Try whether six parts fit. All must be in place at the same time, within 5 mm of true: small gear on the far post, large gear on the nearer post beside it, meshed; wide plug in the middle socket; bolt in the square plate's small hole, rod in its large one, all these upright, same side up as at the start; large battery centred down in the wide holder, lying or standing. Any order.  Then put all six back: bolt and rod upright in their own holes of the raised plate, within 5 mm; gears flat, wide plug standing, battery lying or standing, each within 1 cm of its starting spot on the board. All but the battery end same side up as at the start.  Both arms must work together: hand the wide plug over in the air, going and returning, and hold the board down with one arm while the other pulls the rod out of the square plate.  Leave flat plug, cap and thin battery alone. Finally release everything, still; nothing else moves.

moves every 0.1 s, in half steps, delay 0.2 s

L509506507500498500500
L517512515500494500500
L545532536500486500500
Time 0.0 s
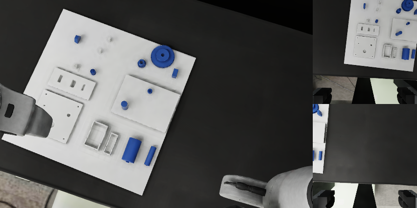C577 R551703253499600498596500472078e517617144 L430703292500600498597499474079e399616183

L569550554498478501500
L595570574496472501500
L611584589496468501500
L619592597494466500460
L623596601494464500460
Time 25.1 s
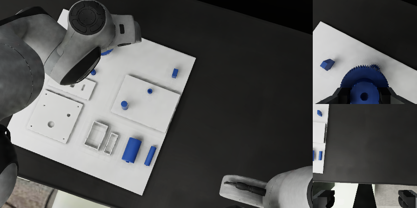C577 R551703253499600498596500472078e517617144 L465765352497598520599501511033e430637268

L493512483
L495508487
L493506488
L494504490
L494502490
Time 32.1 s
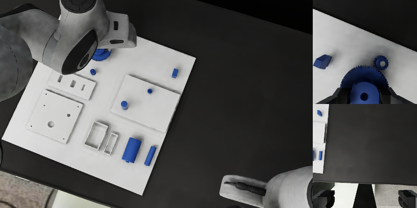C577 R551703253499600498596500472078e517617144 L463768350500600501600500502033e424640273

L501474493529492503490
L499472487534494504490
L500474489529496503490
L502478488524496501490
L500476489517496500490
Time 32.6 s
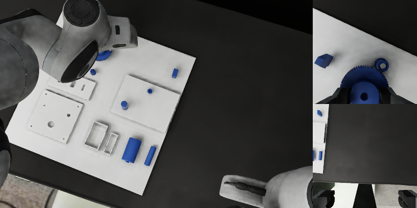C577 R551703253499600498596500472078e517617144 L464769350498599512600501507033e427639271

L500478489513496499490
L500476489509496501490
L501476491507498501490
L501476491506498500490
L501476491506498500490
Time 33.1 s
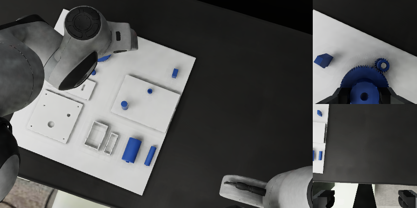C577 R551703253499600498596500472078e517617144 L464770350498599517600501507033e429639270

L501476491506496500490
L501476491506496500490
L501476491506498500490
L501476491
L499482492
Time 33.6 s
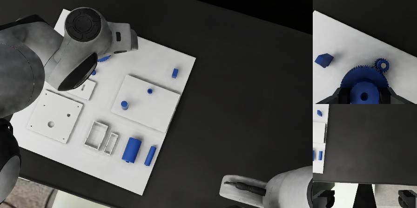C577 R551703253499600498596500472078e517617144 L464769350498598519600501508033e429638270

L498490494
L494496500
L495502504
L496504506
L500506504
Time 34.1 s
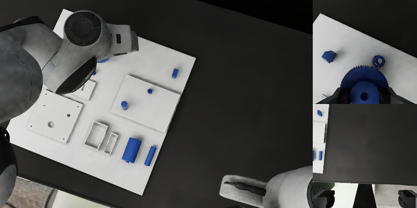C577 R551703253499600498596500472078e517617144 L464766349498598520600501508033e429636267

L501506504
L501506504
L501506504
L501506504
L501506504
L501504504
L501504504
L502502506
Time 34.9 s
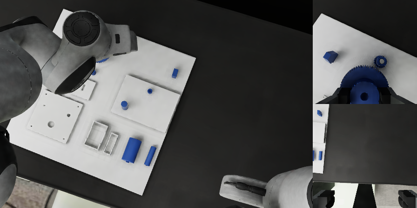C577 R551703253499600498596500472078e517617144 L464767349498598520600501508033e429636267

L502500506
L502500506
L501498504
L501500504
hold
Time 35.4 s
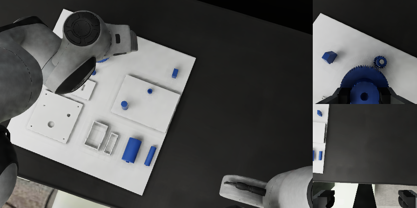C577 R551703253499600498596500472078e517617144 L464767349498598520600501508033e430637268

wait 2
L499502498
L499502498
L499506498
L499508498
L499508503
L500508504
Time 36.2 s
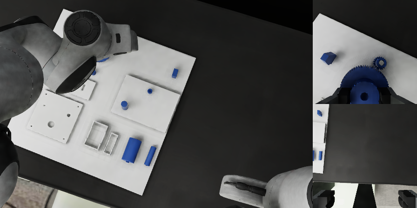C577 R551703253499600498596500472078e517617144 L464767349498598520600501508033e430637268

L499506509
L500504511
L499504509
L499506507
L500508504
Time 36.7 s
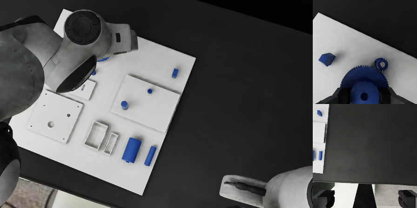C577 R551703253499600498596500472078e517617144 L464768350498598520600501509033e430638269

L499508503
L501506502496502500490
L501504502494504500490
L501502502491504499490
L501502502489506500490
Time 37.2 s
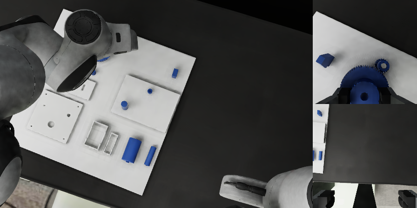C577 R551703253499600498596500472078e517617144 L464770350498598519600501508033e429639270

L500502500487504499490
L500502500487504499490
L500502500487506499490
L500504500487508499490
L500504500487508499490
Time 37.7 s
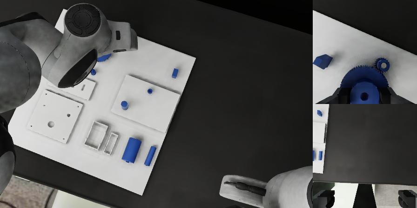C577 R551703253499600498596500472078e517617144 L464770351498599514600502504033e427640271

L500504500487508499490
L500506500487508499490
L502506499487510499490
L502506499487510499490
L502506499487510499490
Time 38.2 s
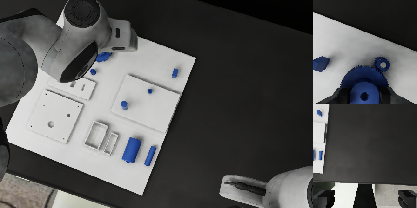C577 R551703253499600498596500472078e517617144 L464771351498600508600502498033e425641273

L501504497488508498490
L501504497488508498490
L501502497490506497490
L501502497493502499490
L501502497495500498490
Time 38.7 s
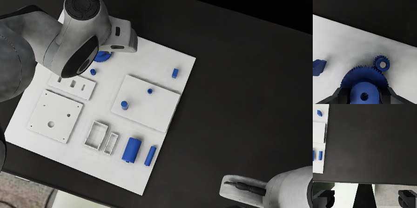C577 R551703253499600498596500472078e517617144 L463771351499600503600502492033e424642274

hold
hold
hold
hold
hold
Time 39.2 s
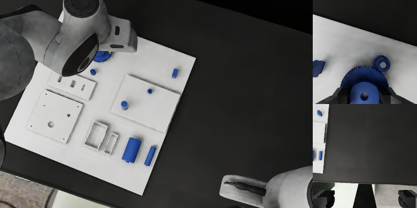C577 R551703253499600498596500472078e517617144 L463772351499600502600501492033e423642275

hold
hold
L501504497
L502508499
L502508499500500500519
L502508499500500500519
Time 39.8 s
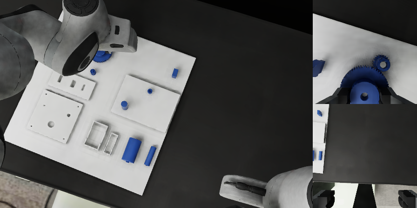C577 R551703253499600498596500472078e517617144 L464772351499600501600501492033e423642275

L500506500500500500516
hold
hold
hold
L501486502
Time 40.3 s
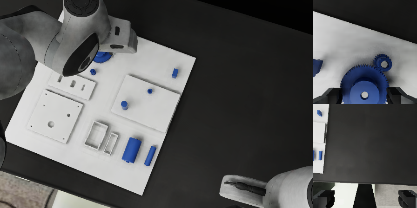C577 R551703253499600498596500472078e517617144 L464773351499600500600501492053e423642275

L500474500
L502438495
L500404489500498500500
L508406456501480502525
L515424420501462502525
L521454386499446503514
L525478365499440503500
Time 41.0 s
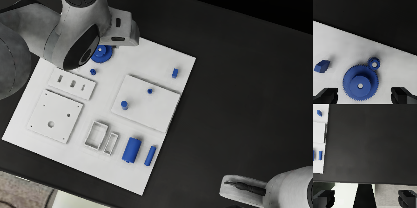C577 R551703253499600498596500472078e517617144 L466762350501600501600499499079e423637270

L524486363501436504500
L520488367506434504500
L516486373506432504500
L514484374507432501500
L514482376507430501500
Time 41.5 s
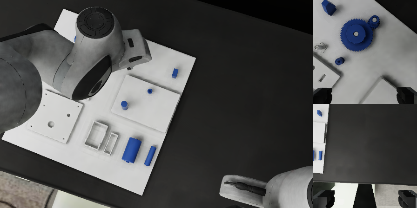C577 R551703253499600498596500472078e517617144 L473761331500600498595501531078e427630261

L514482376507430501500
L515484377507430501500
L515484377509432501500
L513484378508432499500
L514484380508432499500
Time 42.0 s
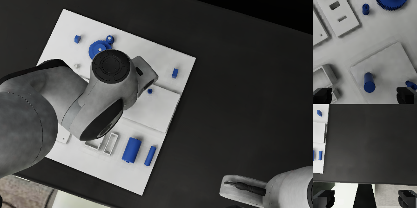C577 R551703253499600498596500472078e517617144 L481761307498600498572503569078e432624250

L512484385506434500500
L512486390506436500500
L503504421506452498500
L495524450507468497500
L484528476506480498500
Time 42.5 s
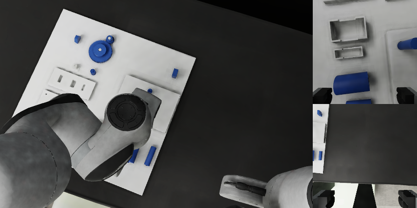C577 R551703253499600498596500472078e517617144 L487761287498600498542503591078e435621242

L482528492506486498500
L486518497504490499500
L490510497506492498500
L494504496506494498500
L494500496506494498500
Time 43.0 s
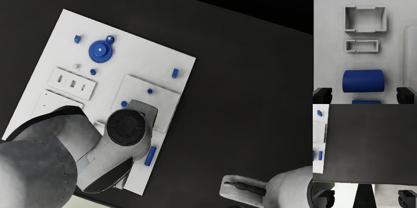C577 R551703253499600498596500472078e517617144 L486765285498600498537502593078e437622242

L493500494504494499500
L493500494504494499500
L493500494
L493500494
L496498495
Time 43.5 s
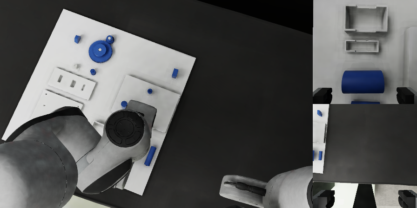C577 R551703253499600498596500472078e517617144 L485766285499600500535501594078e437622242

L497496499
L498496501
L498496501
L500496500
L500496500
L500496500
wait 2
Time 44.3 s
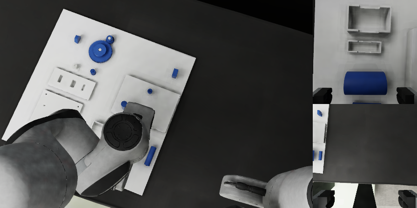C577 R551703253499600498596500472078e517617144 L485766285499600500534500594078e437622242

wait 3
L496512501
L495524504500502500500
L495530504
L498534505
L502530506
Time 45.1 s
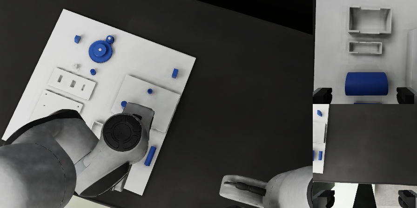C577 R551703253499600498596500472078e517617144 L484766284499600500534500594078e437622242

L502524506
L505518507
L506516509
L506514509
L506514509
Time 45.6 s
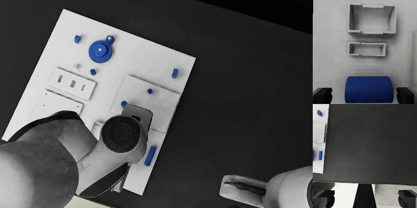C577 R551703253499600498596500472078e517617144 L484768284499600500534500594078e438623243

L505514507
L505510507
L505506507
L504502505
L503500503
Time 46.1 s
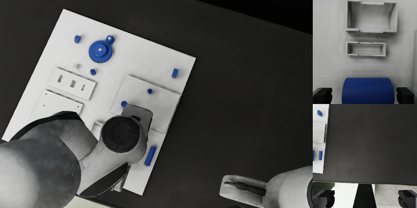C577 R551703253499600498596500472078e517617144 L484770284499600500534500594078e439624244

hold
hold
hold
hold
L497498499499500503469
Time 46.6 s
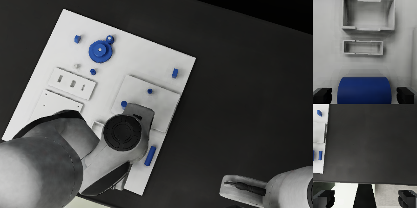C577 R551703253499600498596500472078e517617144 L485770285499600501535500594078e440625245

L497498499499500503469
L497498499498500501484
L499498498498500501490
L499498498498500501490
L499498498498500501490
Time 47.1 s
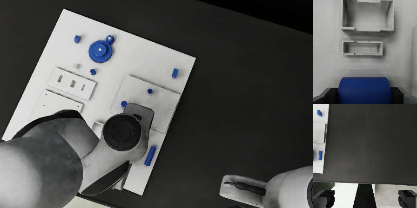C577 R551703253499600498596500472078e517617144 L484770285499600501535500594057e440625245

R495506509 L499486498
R489512515502500499500 L499474498
R472530542506498498500 L490446502
R455548566508498499500 L481418506498500501490
R436568588510498498500 L440420522490500502490
R425584603513500499500 L401432533484502504490
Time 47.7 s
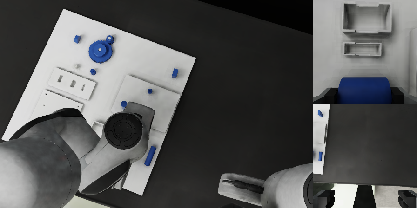C577 R549705257500600500596500474078e518616149 L484767286498600500536501593057e437623243

R419592615513500499460 L376452539482502503490
R418596617513500499460 L369468538480502504490
R418594622511500500467 L405496521486502503490
R420590627512500502488 L442518506492500501490
R419590632512500502507 L477526492
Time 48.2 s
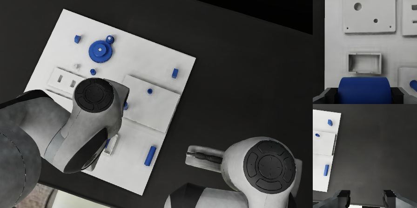C577 R535720274503600509597499477021e522612168 L465758295493599489537512592057e427618240

R422592633513500499500 L495528487
R422594633512500497500 L501526491
R419596632513500499500 L503522497
R423590624512500502500 L504516499
R429584617512500502500 L506512500
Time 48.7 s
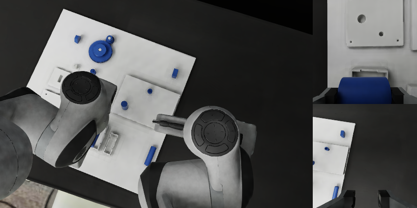C577 R523733292505599516598498479027e525612193 L461761294492599487537515591057e427619242

R446566595509500501500 L506508500
R463550575507502501500 L506506500
R480530553507502501500 L506506500
R493516535504502500500 L506506500
R497506525 L504506499
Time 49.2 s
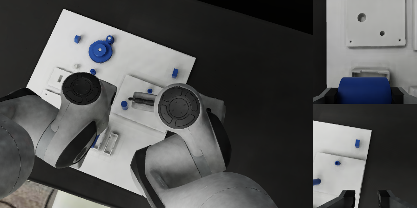C577 R511746308505598520598499480027e527620214 L461762294492599487537515592057e427619243

R499502518 L503506497
R497502514 L501504497
R498502512 L500500496
R498502512
R499504509
